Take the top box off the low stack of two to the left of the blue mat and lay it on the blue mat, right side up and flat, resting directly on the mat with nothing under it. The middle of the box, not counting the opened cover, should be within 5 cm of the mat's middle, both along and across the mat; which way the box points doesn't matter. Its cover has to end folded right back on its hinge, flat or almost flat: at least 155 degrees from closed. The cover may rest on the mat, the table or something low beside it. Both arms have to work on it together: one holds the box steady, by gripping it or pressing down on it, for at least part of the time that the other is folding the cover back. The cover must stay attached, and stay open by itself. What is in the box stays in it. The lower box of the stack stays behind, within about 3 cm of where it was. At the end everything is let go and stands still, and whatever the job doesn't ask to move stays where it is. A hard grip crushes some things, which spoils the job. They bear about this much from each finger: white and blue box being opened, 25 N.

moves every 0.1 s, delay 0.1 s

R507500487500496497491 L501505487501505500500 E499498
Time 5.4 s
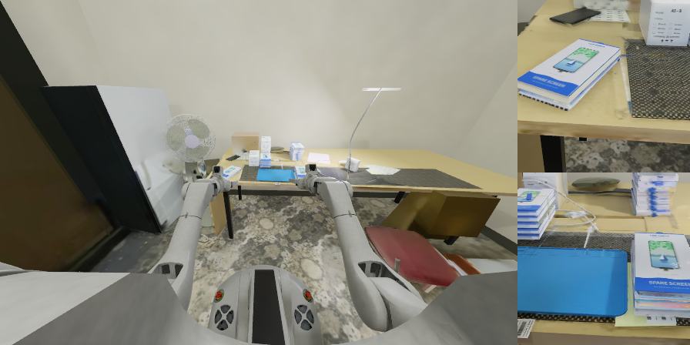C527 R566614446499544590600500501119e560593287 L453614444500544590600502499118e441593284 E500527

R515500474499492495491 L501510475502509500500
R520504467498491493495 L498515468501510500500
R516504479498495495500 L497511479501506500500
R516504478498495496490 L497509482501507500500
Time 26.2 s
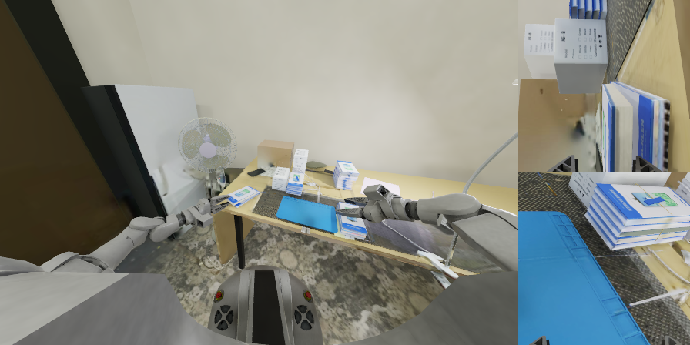C527 R599614386468559574573466559069e610585240 L461629416570511571490599494031e403571289 E500527

L500496500502500498493
L500494500503500497493
L499492501504500496493
L499489502505500496493
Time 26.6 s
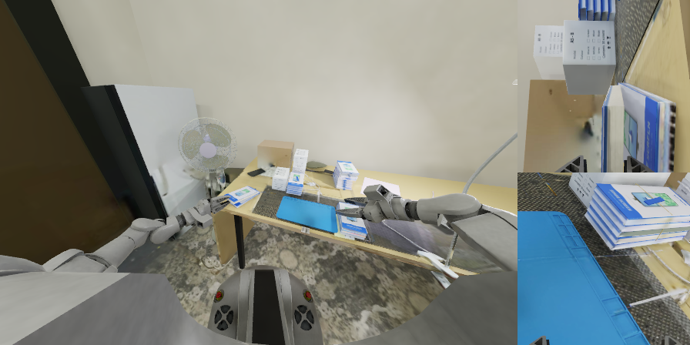C527 R599614386468559574573466559069e610585240 L461627416570506571493600498021e404571291 E500527

L499492502503499497493
L499496501501499499493
hold
hold
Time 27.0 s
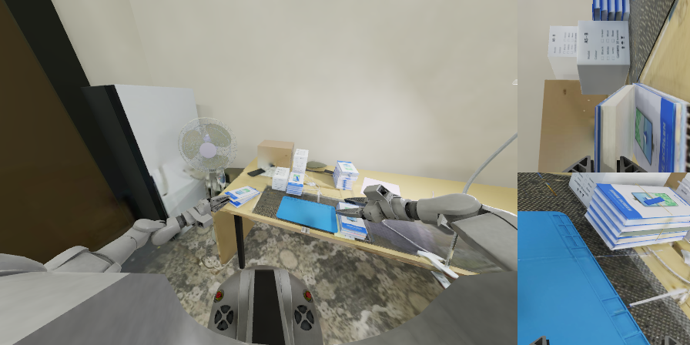C527 R599614386468559574573466559069e610585240 L462625416570503571495600501014e405571292 E500527

L497499501
L497499501
L498499501500500500507
hold
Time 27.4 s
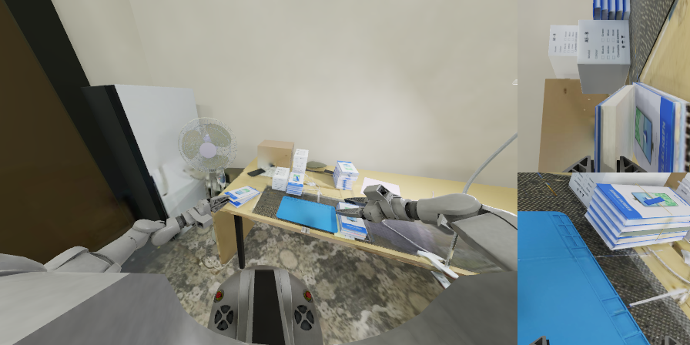C527 R599614386468559574573466559069e610585240 L461625416570503572495600501014e405571292 E500527

hold
hold
hold
L515500495501500499500
L529499490502499498500
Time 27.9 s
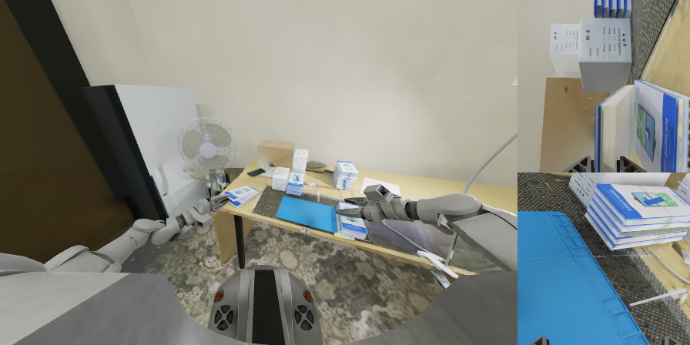C527 R599614386468559574573466559069e610585240 L463624416570502571495600502014e405572290 E500527

L522501491
L522504489500499498500
L527499490501498498500
L533499487502499498500
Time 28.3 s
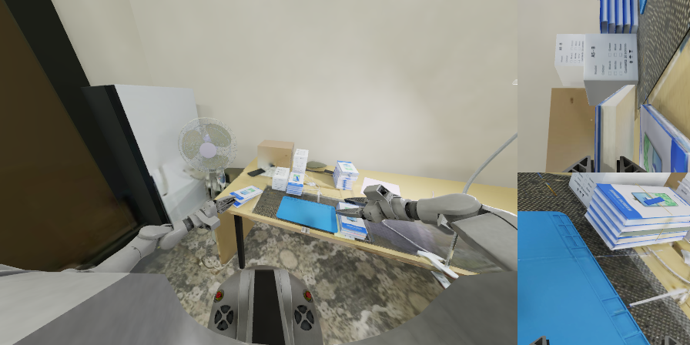C527 R599614386468559574573466559069e610585240 L474623412569499573498600504014e406579282 E500527

L533501486501499498500
L533500487501498498500
L532499487501498498500
L531500486501498498500
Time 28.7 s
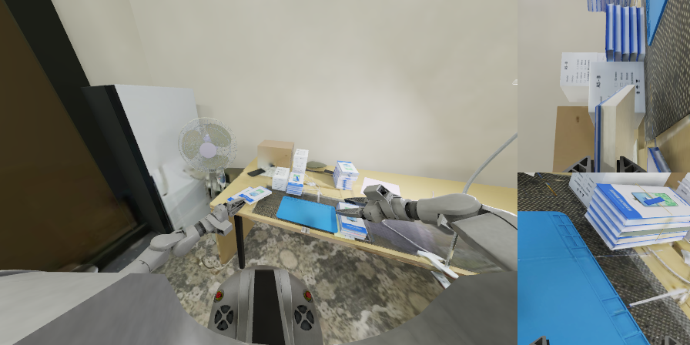C527 R599614386468559574573466559069e610585240 L487623407568496573499600506014e409585274 E500527

L532500486
L533502486500498499500
L533501485
L534501484
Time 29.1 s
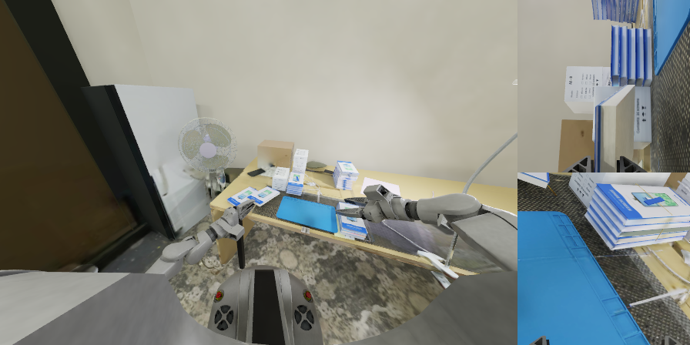C527 R599614386468559574573466559069e610585240 L500623402566494575501600507014e414590267 E500527

L531501484500499500500
L530501484500498500500
L532501483
L531501482500498499500
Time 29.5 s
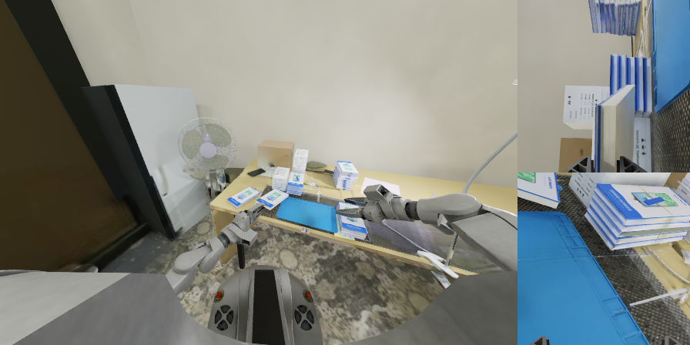C527 R599614386468559574573466559069e610585240 L513623395565494576500600507014e419594261 E500527

L530501484
L532501486499498500500
L531500488
L532500489499498500500
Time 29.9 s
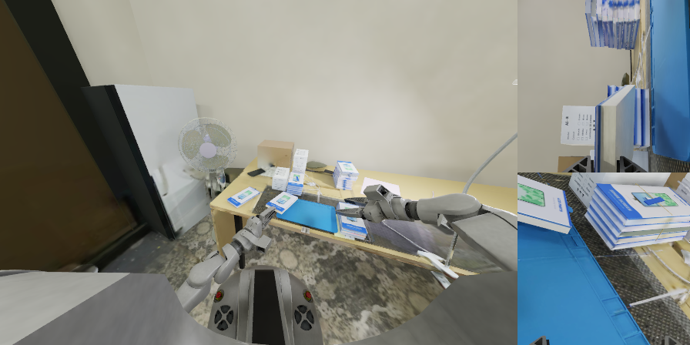C527 R599614386468559574573466559069e610585240 L526624389563495577500600507014e426598257 E500527

L533502490
L532501491499498500500
L531502492
L533503492498498501500
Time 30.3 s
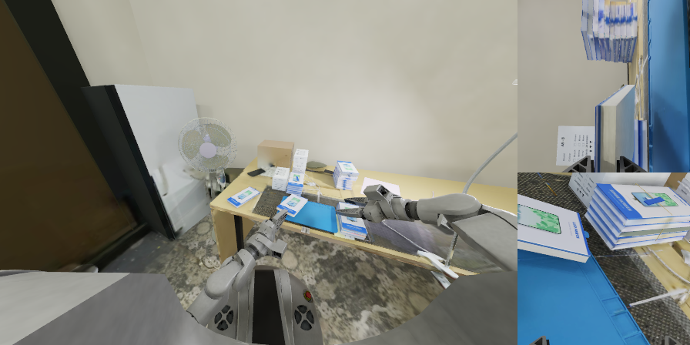C527 R599614386468559574573466559069e610585240 L540624385562496578500600506014e434600255 E500527

L531505493497498501500
R496504502501498500500 L531504495498498501500
R491508504501497499500 L533506496498498502500
R492506503e499501501 L520502499e514501505
